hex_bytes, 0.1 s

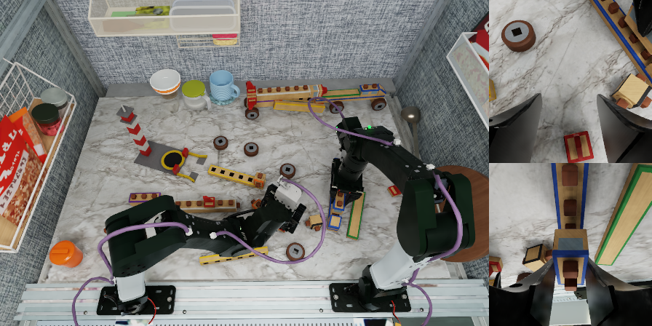R 259 793 374, 0 100 1, 97 1 -24, 32. L 115 798 360, 59 36 72, 77 0 -63, 61. Camera 859, -2 84 54, 100 2 0

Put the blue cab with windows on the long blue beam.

7DD80C819800800800FFF8008037FD800800800469
